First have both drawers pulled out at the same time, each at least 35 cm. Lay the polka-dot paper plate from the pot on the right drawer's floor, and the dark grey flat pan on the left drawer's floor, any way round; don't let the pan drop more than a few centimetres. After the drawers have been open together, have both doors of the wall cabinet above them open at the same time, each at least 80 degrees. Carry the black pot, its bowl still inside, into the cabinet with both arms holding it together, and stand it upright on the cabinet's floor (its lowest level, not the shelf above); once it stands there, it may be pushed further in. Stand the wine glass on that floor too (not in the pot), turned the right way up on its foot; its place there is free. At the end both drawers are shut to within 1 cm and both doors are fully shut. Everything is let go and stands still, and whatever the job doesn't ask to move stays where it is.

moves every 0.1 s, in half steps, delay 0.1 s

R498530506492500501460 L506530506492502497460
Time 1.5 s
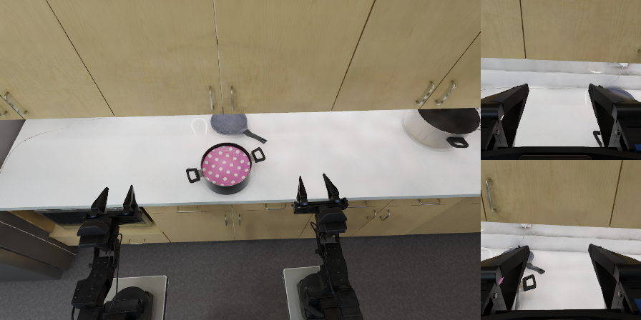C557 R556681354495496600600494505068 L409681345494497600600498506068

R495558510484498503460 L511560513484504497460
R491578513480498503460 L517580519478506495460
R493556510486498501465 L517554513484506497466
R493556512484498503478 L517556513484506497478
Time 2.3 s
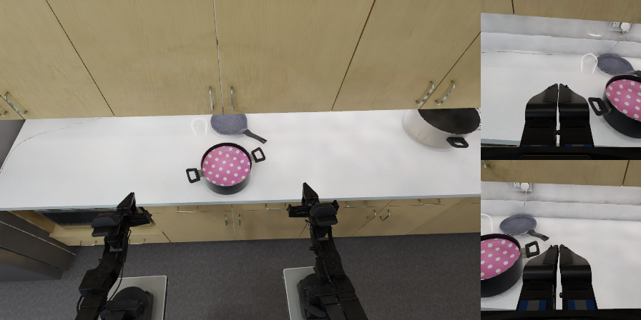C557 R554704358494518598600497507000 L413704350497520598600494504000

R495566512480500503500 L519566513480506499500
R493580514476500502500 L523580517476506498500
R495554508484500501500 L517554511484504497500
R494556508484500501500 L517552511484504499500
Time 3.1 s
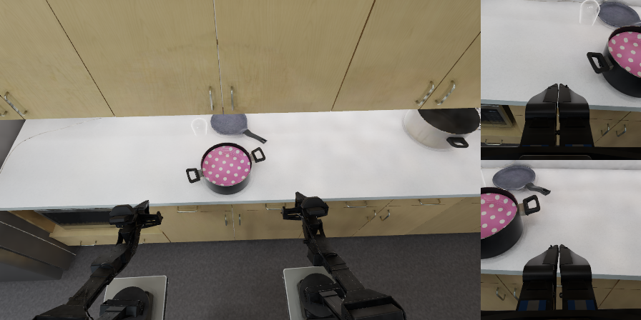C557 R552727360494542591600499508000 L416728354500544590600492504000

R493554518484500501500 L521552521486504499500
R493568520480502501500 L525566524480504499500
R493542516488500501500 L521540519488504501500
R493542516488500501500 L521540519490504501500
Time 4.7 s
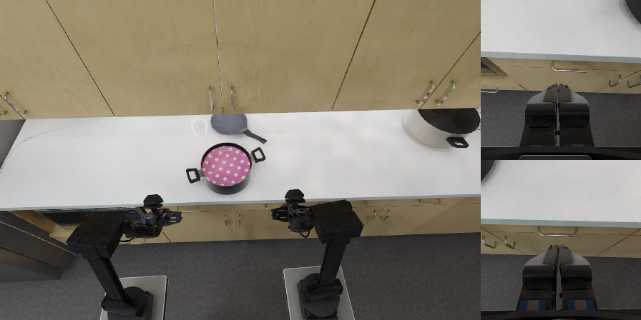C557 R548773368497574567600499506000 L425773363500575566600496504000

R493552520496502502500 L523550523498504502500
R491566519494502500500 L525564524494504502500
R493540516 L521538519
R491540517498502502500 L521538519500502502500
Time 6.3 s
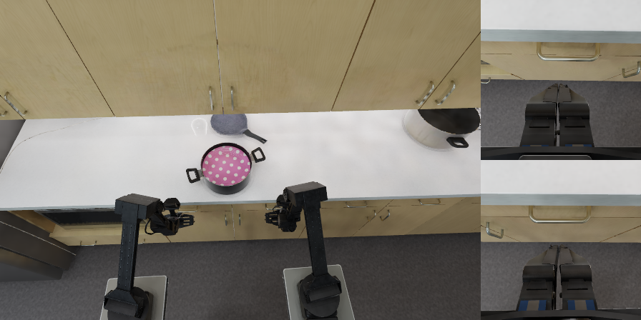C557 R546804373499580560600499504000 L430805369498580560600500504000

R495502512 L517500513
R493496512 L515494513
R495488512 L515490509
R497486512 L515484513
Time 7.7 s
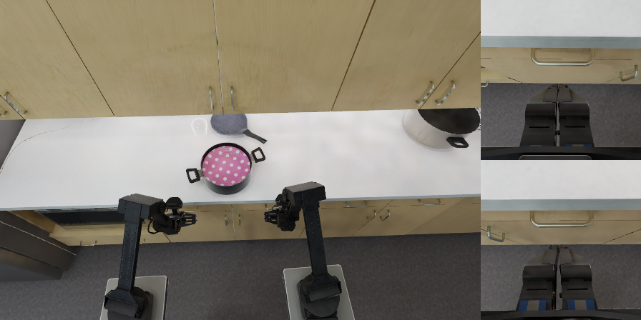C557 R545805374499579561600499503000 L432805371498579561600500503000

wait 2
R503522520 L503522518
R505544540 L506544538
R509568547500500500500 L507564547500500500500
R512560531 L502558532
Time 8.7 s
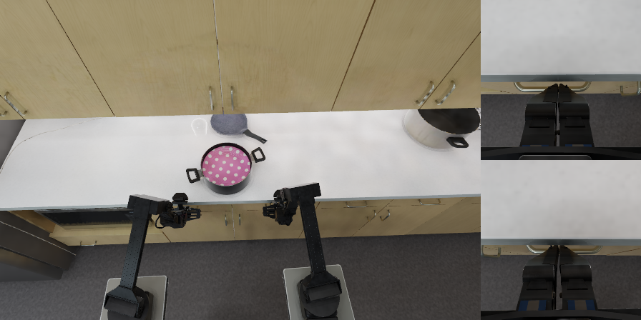C557 R544819388497578563600500503000 L435818384499578563600500501000

R510552505 L486552507
R511546489 L485548491
R510536467494500498500 L488538469494498500500
R511528451488502497500 L487530451488496501500
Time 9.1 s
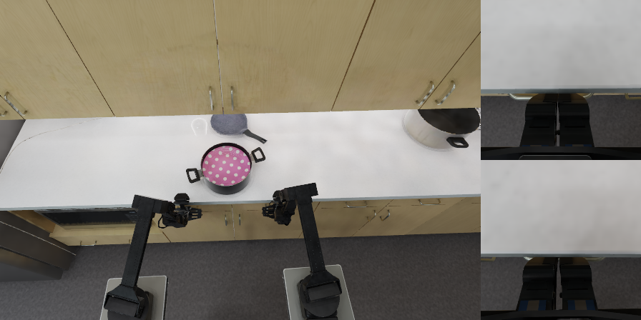C557 R544823389497578563600500504000 L435822385499577564600500501000

R511526423484502497500 L489528421484498501500
R511524396482500499500 L489526397480498501500
R511526384480500499500 L491528389480498501500
R512524382480500497500 L491528383480498501500
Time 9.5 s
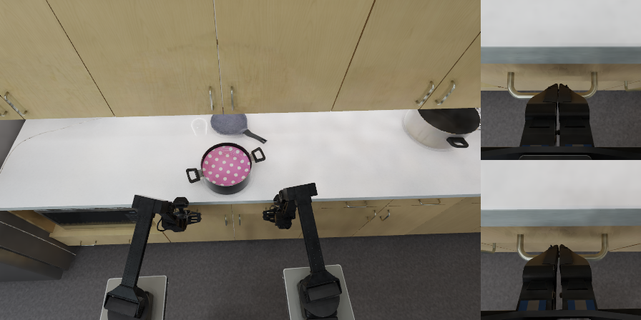C557 R545823380498579561600501503000 L435822377499579561600500502000

R512524379480500497500 L494526381482498501500
R512524379480500497500 L492526379480500503500
R510522376480500497500 L492524377482500503500
R512520379482500497500 L494522377482500501500
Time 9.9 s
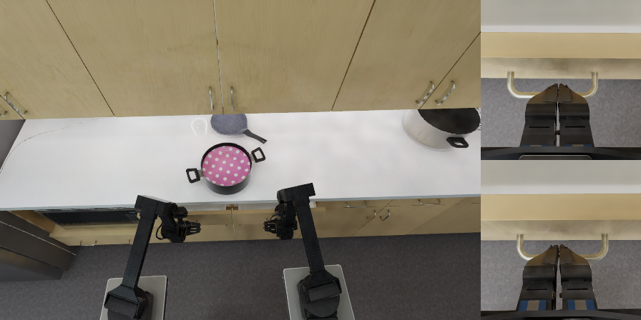C557 R545823364498582557600501503000 L435822361499582557600499503000

R512520403484500497500 L492522399484500501500
R510500408486500497500 L494502411486500503500
R510478410488500497500 L492482413488500503500
R509436420490500497500 L493436425492500501500
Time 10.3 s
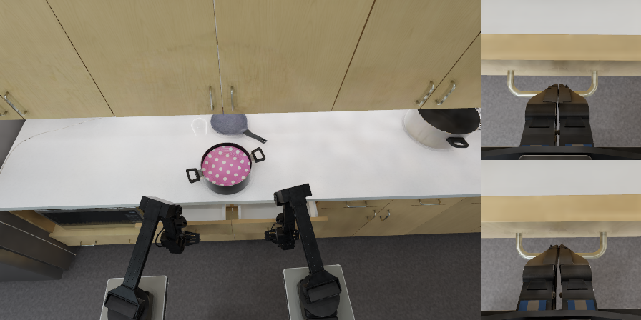C557 R546820351498585553600500503000 L435819347499585553600500502000

R508400440494500498500 L495400448
R506374470 L496376476
R505372480498500500500 L495372484500498500500
R505420484 L493420486
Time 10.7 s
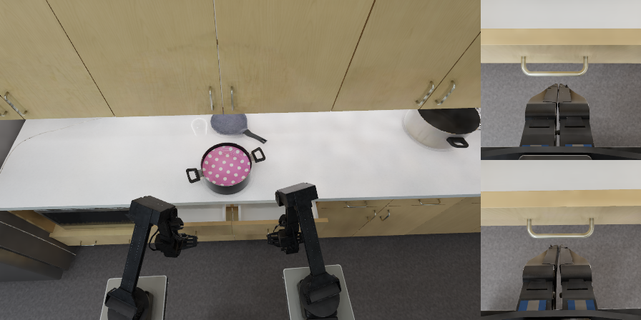C557 R546801348498584554600501502000 L435800345499584554600500502000

R507470482 L493470484
R509500483494500498500 L491502483494498502500
R507506484 L493506488
R507506486 L493508488
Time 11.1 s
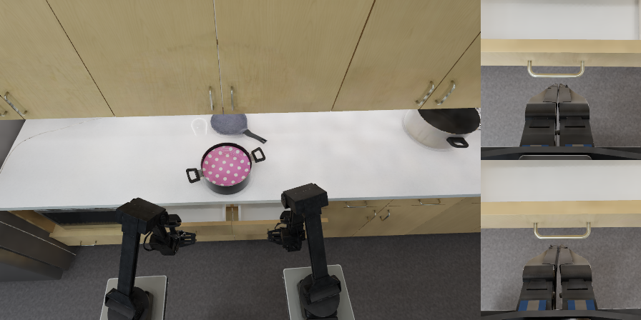C557 R546796348498584554600501503000 L435795344499584554600499503000

R507506486 L495508488
R507506488 L495508490
R505504492 L495506492
R502504494 L496506494
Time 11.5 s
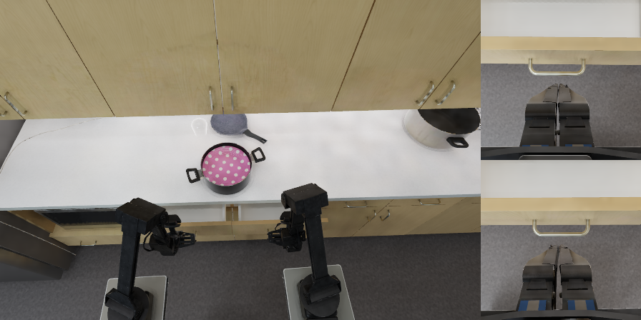C557 R546796347498585553600500503000 L435795344499585553600499503000

R502504496 L498506496
R502504496 L498506496
R504504494 L498504496
R502502496
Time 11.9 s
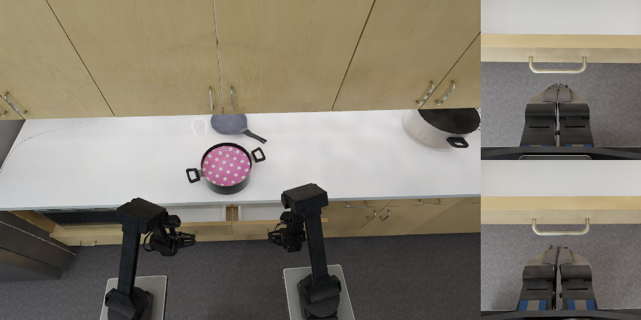C557 R546797346498585552600500503000 L434796343499585553600500503000

hold
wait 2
R488500527 L506498528
R476498557 L513498555
R467494582 L519494579
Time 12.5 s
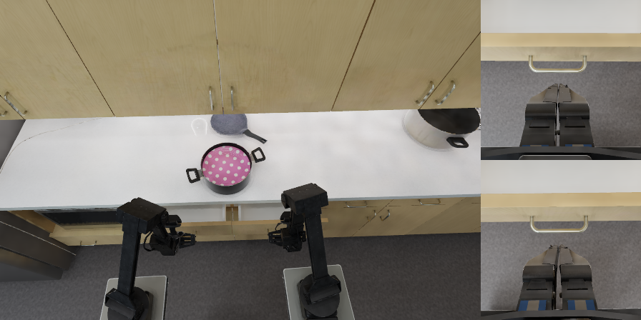C557 R546798348500587550600499502000 L435797345498586551600501502000

R469488572 L514490569
R465486574506498502500 L513488573
R463484584506498500500 L517486581
R456482595508498503500 L518484593
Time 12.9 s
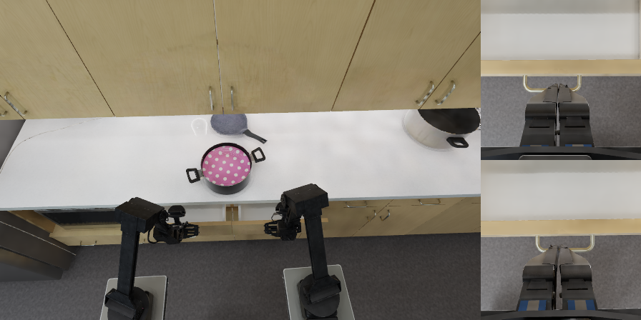C557 R543798358500587549600498502000 L438797356498586551600501502000

R463480576508500503500 L514486571
R463492576506500502500 L512502569
R461506582 L513518573
R459516584 L515520579500498498500
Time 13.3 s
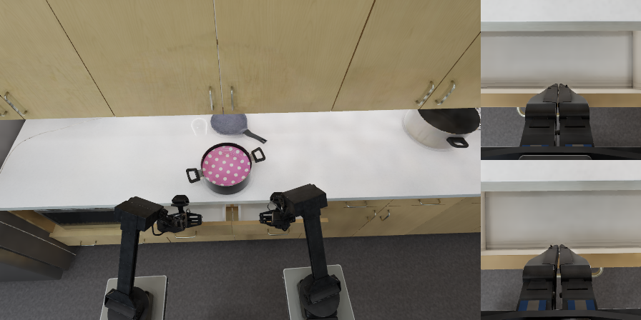C557 R538799370501586550600498502000 L440798367498586551600501502000

R470540554500498502500 L511540555
R478560531498498504500 L506558532498498498500
R485572515496498502500 L503572518496500500500
R489548515 L501548516
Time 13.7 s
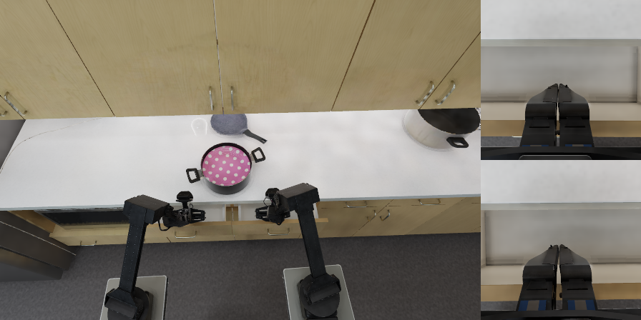C557 R535810374500588547600498503000 L442809371498588548600501502000

R483526491500498502500 L503528490498498498500
R478516465498500502500 L508516464496498498500
R475512452496498502500 L511514449492500497500
R473512426488496501500 L515512425488502499500
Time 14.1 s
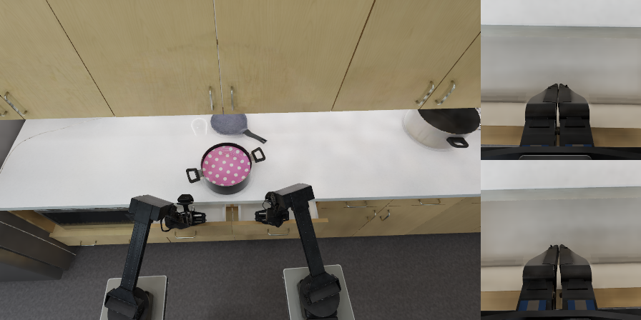C557 R535813372501588547600499500000 L442812369498588548600500504000

R468510408484494501500 L518510407486504501500
R468508402484494499500 L522508401484504501500
R468502406488494499500 L526506399484504499500
R472498410488496501500 L524500405486504499500
